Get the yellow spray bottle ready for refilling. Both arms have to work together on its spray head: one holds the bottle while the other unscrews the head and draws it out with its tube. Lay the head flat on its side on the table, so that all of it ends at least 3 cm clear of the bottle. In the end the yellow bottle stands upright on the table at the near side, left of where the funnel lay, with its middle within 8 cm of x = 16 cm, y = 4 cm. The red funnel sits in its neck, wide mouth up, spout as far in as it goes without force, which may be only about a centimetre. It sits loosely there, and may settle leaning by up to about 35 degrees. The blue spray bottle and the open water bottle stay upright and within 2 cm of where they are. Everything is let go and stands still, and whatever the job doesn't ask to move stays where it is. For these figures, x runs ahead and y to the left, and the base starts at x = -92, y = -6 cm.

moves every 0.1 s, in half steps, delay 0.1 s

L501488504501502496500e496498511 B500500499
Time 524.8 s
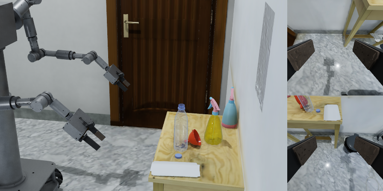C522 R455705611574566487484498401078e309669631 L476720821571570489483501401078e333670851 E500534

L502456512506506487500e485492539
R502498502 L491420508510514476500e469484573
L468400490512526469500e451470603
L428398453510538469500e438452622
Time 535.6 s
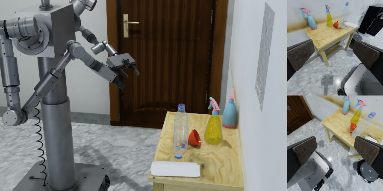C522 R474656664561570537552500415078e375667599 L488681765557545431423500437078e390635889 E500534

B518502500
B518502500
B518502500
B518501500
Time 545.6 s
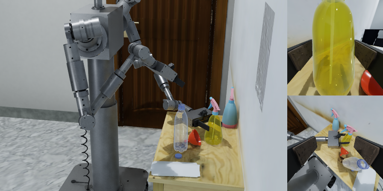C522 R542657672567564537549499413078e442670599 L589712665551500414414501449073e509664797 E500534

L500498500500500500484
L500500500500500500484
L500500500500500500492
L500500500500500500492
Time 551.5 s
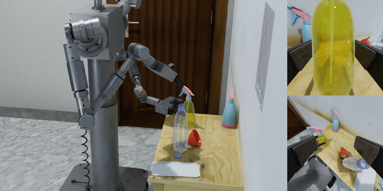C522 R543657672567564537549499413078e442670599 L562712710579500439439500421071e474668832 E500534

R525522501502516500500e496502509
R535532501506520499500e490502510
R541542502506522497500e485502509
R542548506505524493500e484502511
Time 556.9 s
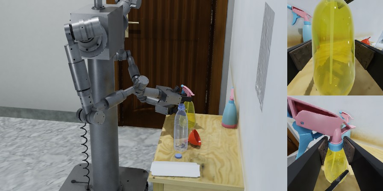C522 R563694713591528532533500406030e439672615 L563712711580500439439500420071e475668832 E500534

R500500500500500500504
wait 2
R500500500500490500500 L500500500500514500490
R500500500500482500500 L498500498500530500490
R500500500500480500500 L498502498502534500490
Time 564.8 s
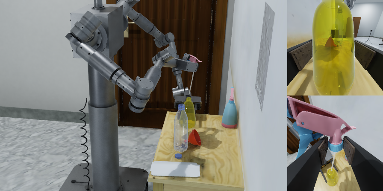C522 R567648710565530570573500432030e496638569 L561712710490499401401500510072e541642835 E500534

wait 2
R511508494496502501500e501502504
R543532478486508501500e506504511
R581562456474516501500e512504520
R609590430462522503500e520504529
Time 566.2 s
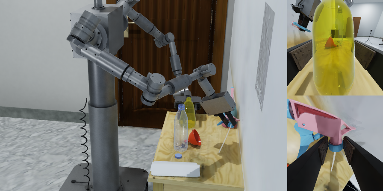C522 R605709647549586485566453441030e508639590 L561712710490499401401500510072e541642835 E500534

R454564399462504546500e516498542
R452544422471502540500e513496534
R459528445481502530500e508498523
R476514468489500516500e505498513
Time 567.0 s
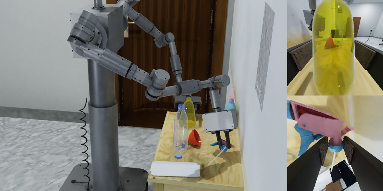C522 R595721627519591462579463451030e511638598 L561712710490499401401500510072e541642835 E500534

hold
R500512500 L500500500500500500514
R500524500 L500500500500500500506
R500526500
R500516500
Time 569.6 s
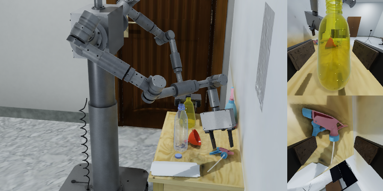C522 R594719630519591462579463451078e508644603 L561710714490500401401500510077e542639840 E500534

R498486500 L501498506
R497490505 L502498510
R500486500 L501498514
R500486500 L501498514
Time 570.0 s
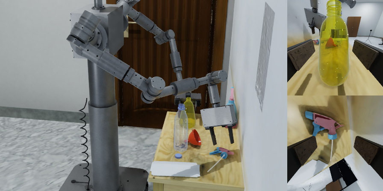C522 R593716631519591462579463451078e507644604 L561710716490500401401500510077e542638841 E500534

R498486502 L501498514
R500488502e492508510 L502498512
R500490500e490510512 L502498510
R500488502 L500498510
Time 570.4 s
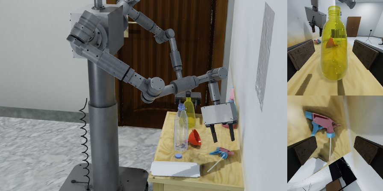C522 R594713631519591462579463451078e507644605 L562709718490500401401500510077e542637843 E500534

R498496500 L501500506
L501500506
L499498506
L502498508
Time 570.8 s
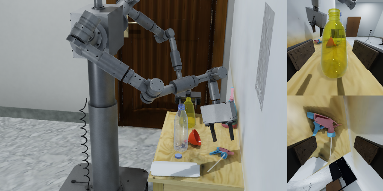C522 R593713631519591462579463451078e506645605 L562709720490500400400500510077e542637844 E500534

Re492510512 L502498508
Re490510514 L500498508
L500498508
L502500510
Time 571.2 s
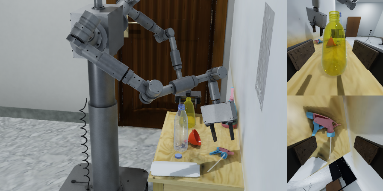C522 R593713631519591462579463451078e505646606 L562708722490500401401500510077e542636845 E500534

L502500510
L500498508
L501498506
hold
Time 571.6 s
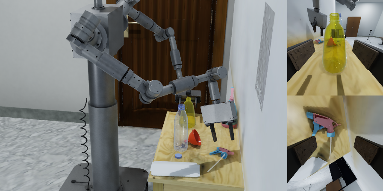C522 R593712631519591462579463451078e505646607 L562708723490500400400500510077e542636846 E500534

Re494506509
Re494506509
hold
hold
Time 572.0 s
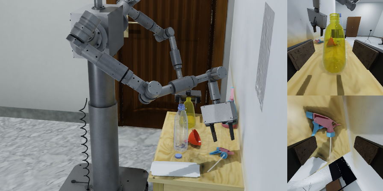C522 R593712631519591462579463451078e505647608 L562708723490500400400500510077e542635846 E500534

hold
hold
R498498502e498502502
R497498507500504498500e500500502
R496498511501508496500e501500504
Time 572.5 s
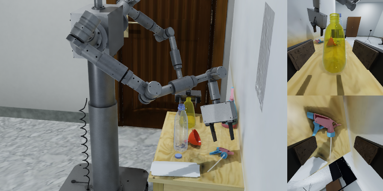C522 R593712631519590462578462450078e504647608 L562708723490500400400500510077e542635846 E500534

R493498518503510493500e501500504
R490498522503514493500e501500506
R487498527503516493500e504498509
R486498531502518491500e504498509
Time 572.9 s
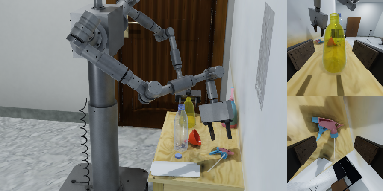C522 R590713636519590462570460441078e505647609 L562708723490500400400500510077e542635846 E500534

R484496536504522489500e504498509
R481496538504524489500e504498509
R477496539504524489500e504498511
R475496539506526487500e502500510
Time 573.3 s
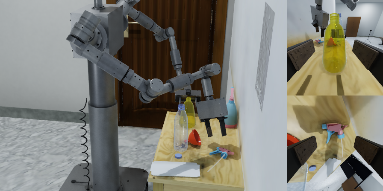C522 R586712644520590461554457428078e505647611 L562708723490500400400500510077e542635846 E500534

R475496539505528485500e502498510
R473498540503528485500e505498513
R471498540503528485500e505496513
R469498539505528485500e504496511
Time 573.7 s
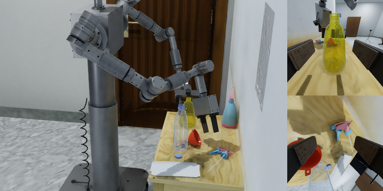C522 R580711652521589459531454417078e506646613 L562708723490500400400500510077e542635846 E500534

R466498537505528485500e504498511
R466498535503528485500e505496513
R468498533503528485500e505496513
R467498531505528485500e504498511
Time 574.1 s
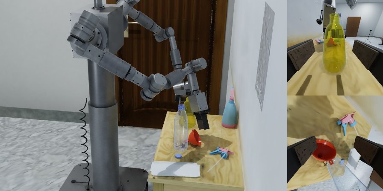C522 R573711659522588457506455411078e507646615 L562708723490500400400500510077e542635846 E500534

R467498529505526485500e502498512
R468500524503524485500e504496511
R470500522501524485500e504496511
R473498519501522485500e502496512
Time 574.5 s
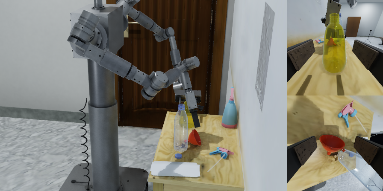C522 R566711665523586455482458411078e508645617 L562708723490500400400500510077e542635846 E500534

R475500517504520487500e502498508
R476500515504518489500e501498506
R478500512502516489500e502498508
R483500509500512490500e501498506
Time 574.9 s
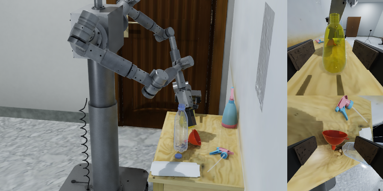C522 R560711668525585453466462414078e508644619 L562708723490500400400500510077e542635846 E500534

R487500507501510494500e501498504
R491498506501508496500e501498504
R494498503e500500502
Re500500500
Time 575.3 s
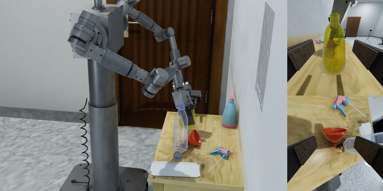C522 R558711669525584452460464416078e509644620 L562708723490500400400500510077e542635846 E500534

hold
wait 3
R503510495501504504500
R507522493500506510500
R507524493500504510500
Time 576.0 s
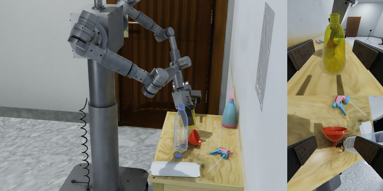C522 R559713668521585451459463417078e508645621 L562708723490500400400500510077e542635846 E500534

R506522491500504508500e476522515
R506522489499504506500e470526516
R504524489501504506500
R504526487501502506500
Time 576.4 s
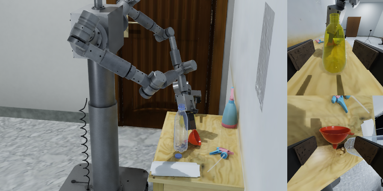C522 R561718666516586451459461418078e505647624 L562708723490500400400500510077e542635846 E500534

R504524489499502506500
R504520491499502506500e485512515
R504520489e478518510
R502520487
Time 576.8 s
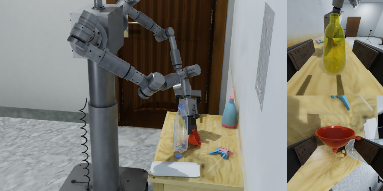C522 R562722664512586451459459418078e504648625 L562708723490500400400500510077e542635846 E500534

R500520488
R502518489
R502514491
R501506496500500500495e487510507
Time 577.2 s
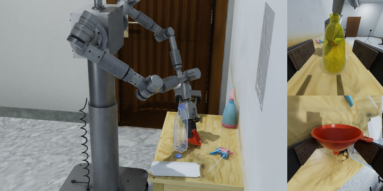C522 R562726662512586451459459418078e502650625 L562708723490500400400500510077e542635846 E500534

R500502500500500500495e487510507
R498502500500500500495
R500500500500500500495
R500500500500500500495
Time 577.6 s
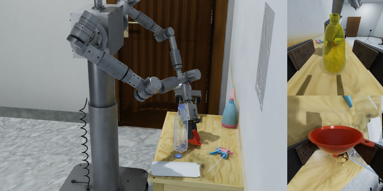C522 R562726661513586450459459419076e500651626 L562708723490500400400500510077e542635846 E500534

R499490506500500500509
R496480513
R497476515
R500484508
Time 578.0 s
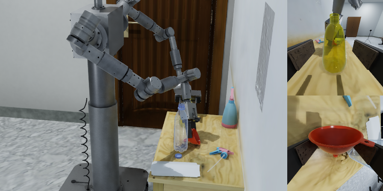C522 R561724662512586450459458419076e500651627 L562708723490500400400500510077e542635846 E500534

R500484508e490506512
R498478513e487506517
R496480513
R499490506
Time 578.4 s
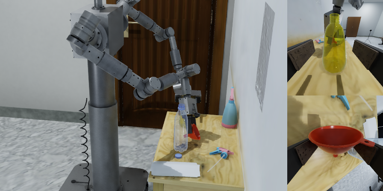C522 R561720665512586451459459419076e500651629 L562708723490500400400500510077e542635846 E500534

hold
hold
hold
R508498498501498496500e499502494
R533496500503492485500e497506482
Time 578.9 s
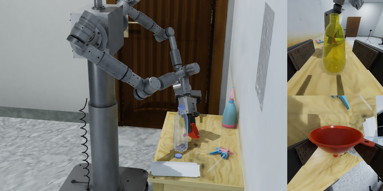C522 R561719666513586451459460418076e499652628 L562708723490500400400500510077e542635846 E500534

R562492504505484471500e492510469
R583480510506476458500e487514454
R590466522509466449500e482518440
R585448539511458443500e476520429
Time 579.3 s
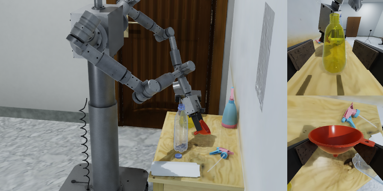C522 R578714669547580462466476409076e497654620 L562708723490500400400500510077e542635846 E500534

R565432561513452442500e472518426
R536416583514446444500e469516424
R496410598514442446500e465514423
R458412608513440453500e463512426
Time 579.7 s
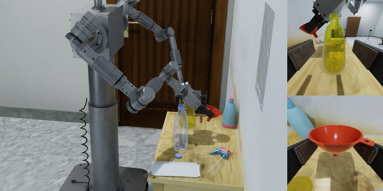C522 R586697688585553497500495400076e491657605 L562708723490500400400500510077e542635846 E500534

R425414608513442461500e463508432
R406424593512448469500e464504440
R403438578512456477500e468502451
R417454557509466484500e477500464
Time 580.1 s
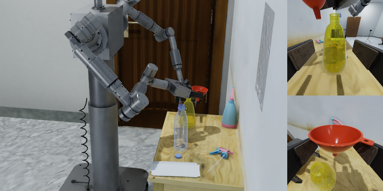C522 R567680709588529537538500408076e484659592 L562708723490500400400500510077e542635846 E500534

R449474530504482491500e486500480
R481492510501494496500e495500495
hold
hold
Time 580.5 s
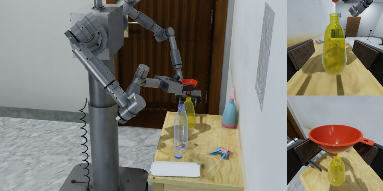C522 R561676713586524545546500411076e482659588 L562708723490500400400500510077e542635846 E500534

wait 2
R502502498
R501506496
R501506494
R501506494e475510499
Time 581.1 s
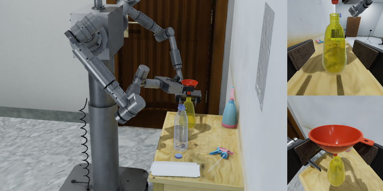C522 R561677712586524545546500411076e480659588 L562708723490500400400500510077e542635846 E500534

R501504496e472514501
R499506496
R500508498
R500508500
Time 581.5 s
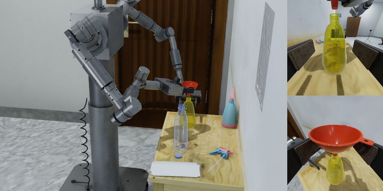C522 R561679711586524544546500411076e477661588 L562708723490500400400500510077e542635846 E500534

R500508500
R500510500e478510504
R500506500e476512505
hold
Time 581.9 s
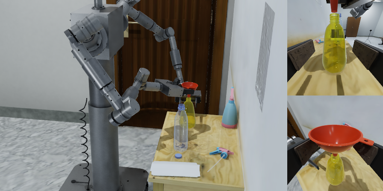C522 R561681711586524544546501411076e475662588 L562708723490500400400500510077e542635846 E500534

hold
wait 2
R500504500
R500508500
R500508500
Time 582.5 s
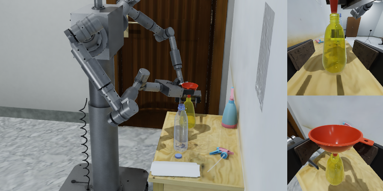C522 R561681711586524544546500411076e474662588 L562708723490500400400500510077e542635846 E500534

R500508500
R500508500
R500508500e481508506
R500506500e481508506
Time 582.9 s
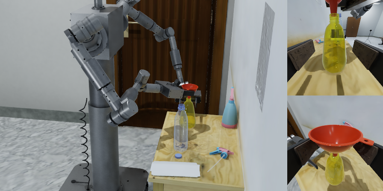C522 R561683711586524545546500411076e473663589 L562708723490500400400500510077e542635846 E500534

hold
hold
hold
R500498500500500500514
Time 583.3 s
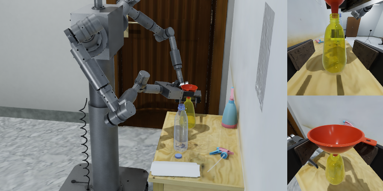C522 R561683711586524545546500411075e471663589 L562708723490500400400500510077e542635846 E500534

hold
R500500500
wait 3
R493510497
R485518495
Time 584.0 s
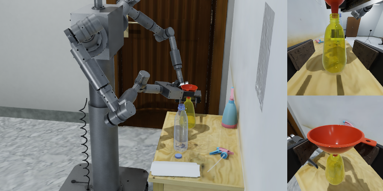C522 R561684711586524544546500411078e470664589 L562708723490500400400500510077e542635846 E500534

R486516492
R486518492
R484520493e467510498
R487516494e465510500
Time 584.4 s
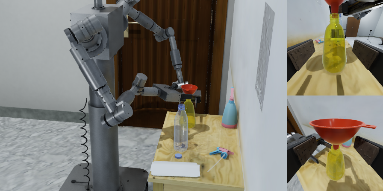C522 R557688709586524545546500411078e466665588 L562708723490500400400500510077e542635846 E500534

R484514489
R477512488
R477512488
R484508493
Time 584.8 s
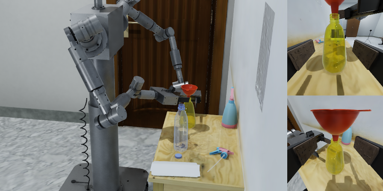C522 R554690707586524544546500411078e460666587 L562708723490500400400500510077e542635846 E500534

R484502493e469504498
R479500488e460504493
R475502486
R475502486
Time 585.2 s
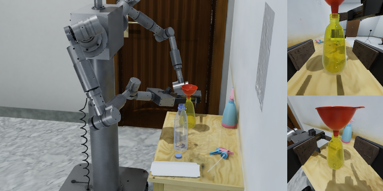C522 R550691705586524544546500411078e455666585 L562708723490500400400500510077e542635846 E500534

R480502490
R482502491
R482500491
R482498491e465502497
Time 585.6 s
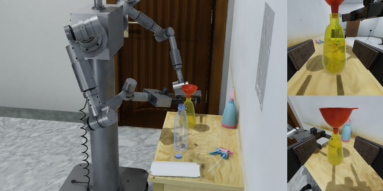C522 R545691703586524545546500411078e450666583 L562708723490500400400500510077e542635846 E500534

R484500491e463502499
R484502491
R486500492
R489500494
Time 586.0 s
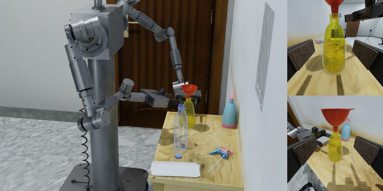C522 R542690701586524544546500411078e445666582 L562708723490500400400500510077e542635846 E500534

R493500497
R493488497e482500501
R489478496e481498497
R489474494
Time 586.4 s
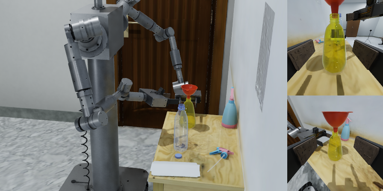C522 R540688701586524545546500411078e443665581 L562708723490500400400500510077e542635846 E500534

R491478494
R495488497
hold
hold
